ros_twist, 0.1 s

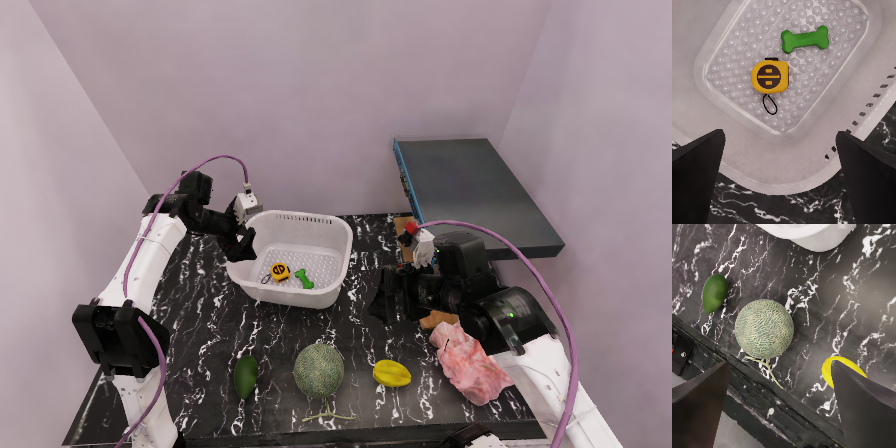R 233 -145 308, 54 60 -60, 44 -80 -41, 76. L 465 178 234, 33 -63 -71, -91 -41 -6, 82. Camera -68 -53 856, 69 0 -73, -3 -100 -3

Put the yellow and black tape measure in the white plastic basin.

finished: true
